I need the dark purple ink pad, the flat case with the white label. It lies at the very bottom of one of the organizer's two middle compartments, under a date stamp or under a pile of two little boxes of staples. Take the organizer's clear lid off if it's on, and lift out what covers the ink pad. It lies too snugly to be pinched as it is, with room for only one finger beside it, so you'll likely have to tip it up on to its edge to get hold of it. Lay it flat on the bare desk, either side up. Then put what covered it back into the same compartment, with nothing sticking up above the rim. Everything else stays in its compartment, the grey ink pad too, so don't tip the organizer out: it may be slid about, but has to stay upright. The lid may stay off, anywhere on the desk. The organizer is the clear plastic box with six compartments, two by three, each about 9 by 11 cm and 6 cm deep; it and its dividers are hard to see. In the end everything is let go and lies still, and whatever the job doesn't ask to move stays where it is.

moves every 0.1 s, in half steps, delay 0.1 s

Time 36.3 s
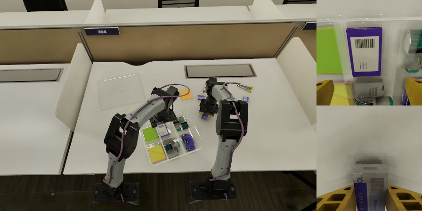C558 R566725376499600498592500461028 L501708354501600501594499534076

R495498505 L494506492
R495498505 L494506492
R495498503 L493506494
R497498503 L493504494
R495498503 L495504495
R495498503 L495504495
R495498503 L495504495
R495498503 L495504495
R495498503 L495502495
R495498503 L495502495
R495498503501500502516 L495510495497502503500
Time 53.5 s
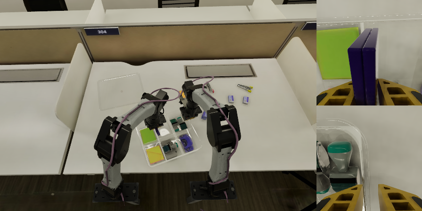C558 R538717366498600496594503534025 L491712350502600500594498534016

R494452507504506499500 L510490503497502505492
R508424510504516499500 L516480508499502502492
R513422512504518499500 L518478509502502501495
R531442508502524499500 L517454506501502498504
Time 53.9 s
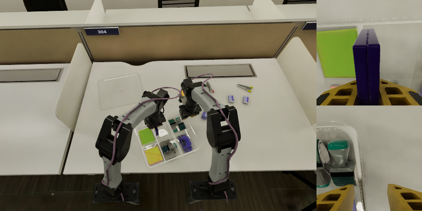C558 R537711367498600498595502532035 L490710351499600499594502534014

R547468504496530499500 L516436502
R559482505494536498500 L512416501
R544488507496528499500 L509438496
R541494511498528499500 L478466498500498492500
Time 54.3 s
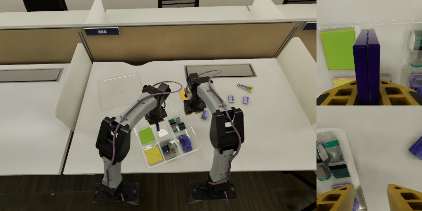C558 R543705368498600499598502520035 L491700353499600501594500533014

R542500513496530499500 L448490503502494484500
R551500517499534498500 L428492514508494475500
R545502518499528498500 L447482521513496472500
R545510516496528499500 L461478531520500470500
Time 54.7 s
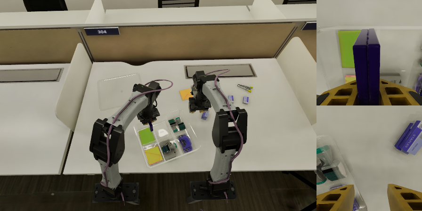C558 R549703369498600500600502506035 L480699352501600498592499539014

R546512514496530499500 L462482534521502466500
R553514518496534499500 L452486535522502464500
R545518516494528498500 L460484533520502470500
R542528515494528498500 L464482536523504469500
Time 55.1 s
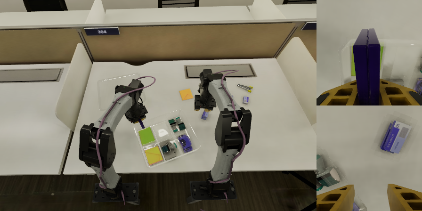C558 R555701371498600501600502492035 L469699355512599504589488544014

R538538514494530500500 L464482536525504467500
R544542515494534500500 L451482539524502463500
R539540516496528499500 L460480535524502471500
R527554515496528499500 L463478538526506470500
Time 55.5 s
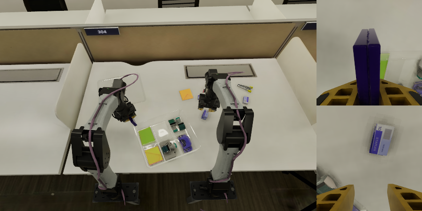C558 R561703372498600500598502478035 L458698358522597510585476547014

R513568512496526499500 L461478537527506468500
R510584509496528501500 L450476541528504464500
R509578506494522500500 L457478536524502471500
R508556510496516499500 L465490540526506472500
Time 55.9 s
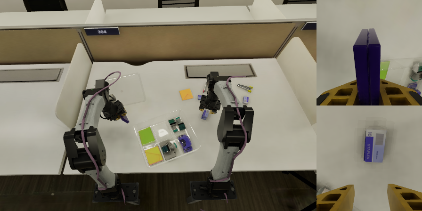C558 R563708372498600500595502468035 L448697361531594517580465548014

R509536513500510500500 L461502546526506470500
R508528508498508499500 L449508553527504466500
R507528504496506499500 L459504547526502472500
R508528502496504499500 L485518548530504473500
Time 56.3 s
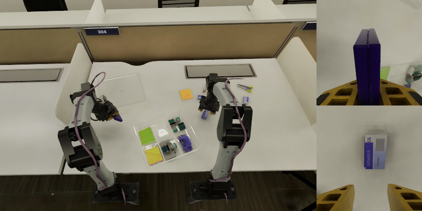C558 R563712373498600501593502463035 L437700363541588523573453550014

R508528502 L506534549532504471500
R508528500 L511560546533502467500
R506526500 L506554539526500472500
R506526500494502500500 L506548539526500478500
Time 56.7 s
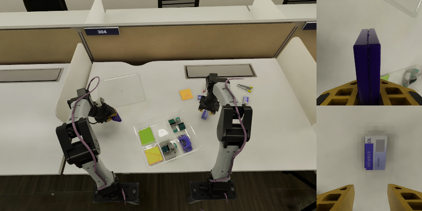C558 R563712373498600501593502463035 L435708366550582529566443548014

R508526500 L514532543529502485500
R506526500 L517534539526502486500
R508526500 L516534533520502487500
R508526500494504498500 L517528531518502486500
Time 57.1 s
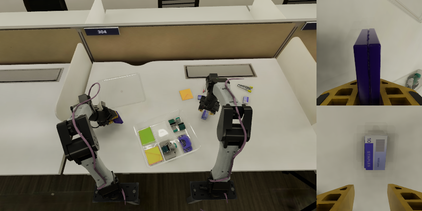C558 R563712373498600501593502463035 L435715367553578533563438546014

R508526500494504498500 L517520529518502486500
R508526500 L518514527518502488500
R508526500 L517506523516502488500
R508526500 L517506521515502489500
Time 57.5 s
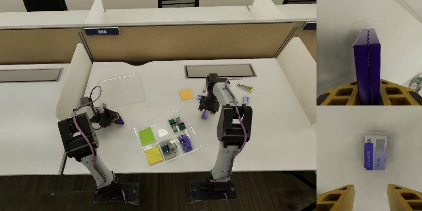C558 R563712373498600501593502463035 L435721369554576535561436546014

R506522500 L517506521513504489500
R506516502 L518510519511504488500
R506506502 L518512519511504488500
R504502501 L516506517511504490500
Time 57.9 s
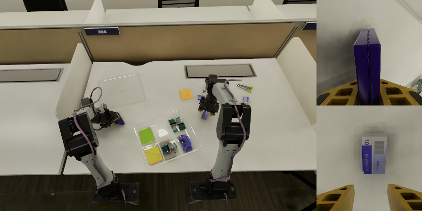C558 R563715373498600498592502462035 L435723370554576537561435545014

R504502501 L515504512511504490500
R504502501 L516504510508504492500
R504502501 L516504508506504491500
R504502501 L516504508506504491500
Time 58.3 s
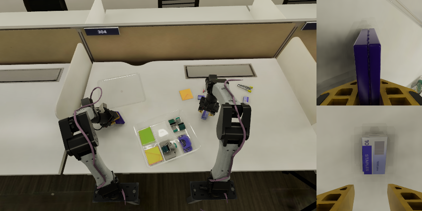C558 R563715373498600498592502462035 L435723371554575538561434544014

R504502501 L517504506506504491500
R504502501 L516504508506504491500
L517504506506504491500
L517504506506504491500
L517504506506504491500
L517504506506504491500
L517504506506504491500
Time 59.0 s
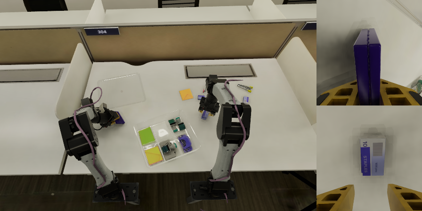C558 R564715373498600498592501461035 L435723371555575538561433543014

L515502506504502491500
L511502505503502495500
L508502502
L504500499
